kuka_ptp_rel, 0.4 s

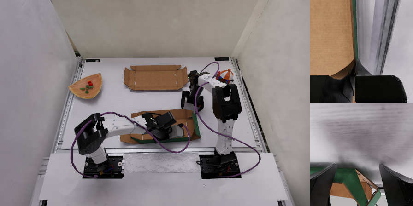R joints 13 122 88 -62 -12 25, 319 -178 1, -15 16 -98, -21 -97 -13, 84. L joints -67 95 61 -35 9 18, 122 -5 32, 1 -38 -92, -100 -6 2, 2. Camera -181 18 937, 51 1 -86, 0 -100 -1

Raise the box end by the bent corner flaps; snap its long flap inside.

R: PTP_REL {A1 -1.41, A2 -5.29, A3 -7.48, A4 4.07, A5 -3.88, A6 -1.97}
R: GRIP(85.0)
L: PTP_REL {A1 0.00, A2 -0.03, A3 -0.04, A4 -0.01, A5 0.23, A6 0.25}
L: GRIP(0.0)
